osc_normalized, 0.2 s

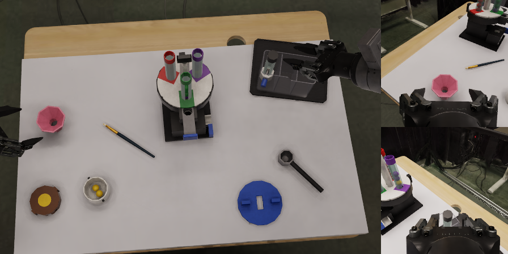R 652 -210 175, 53 55 -65, 72 -70 0, 36. L 558 374 100, 42 -58 -70, -82 -58 -1, 85. Camera 175 44 1147, 32 -2 -95, -7 -100 0

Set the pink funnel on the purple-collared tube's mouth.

[0.000, 0.000, 0.000, 0.000, 0.000, 0.000, 0.29, -0.010, 0.030, -0.017, 0.013, 0.010, -0.014, -0.67]
